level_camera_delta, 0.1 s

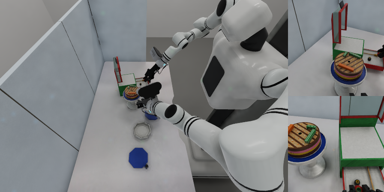R 10 624 666, -62 77 -14, -22 0 97, 18. L -15 555 423, -37 64 67, 87 0 49, 16. Camera 730, 0 77 64, 100 0 0

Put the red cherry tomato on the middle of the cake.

R481471468500495500488 L500500500500500500499
